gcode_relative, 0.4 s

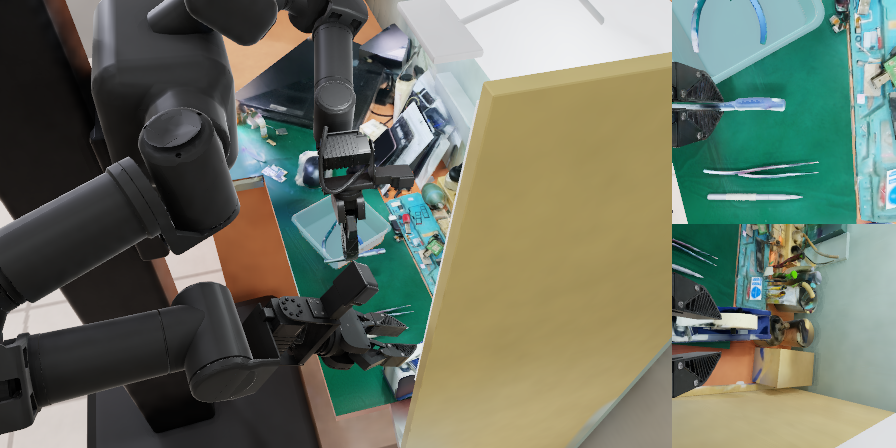R 257 -342 209, 79 10 -60, 12 -99 0, 33. L 250 -55 82, 0 -19 -98, -6 -98 19, 8. Camera 52 -737 988, 16 64 -75, 97 -25 -1

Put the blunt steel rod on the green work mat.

T1 G91 G1 X0.0 Y0.0 Z0.0 A0.0 B0.0 C0.0 S32.1
T2 G91 G1 X-1.2 Y-53.1 Z-8.3 A-4.1 B0.1 C0.9 S0.0
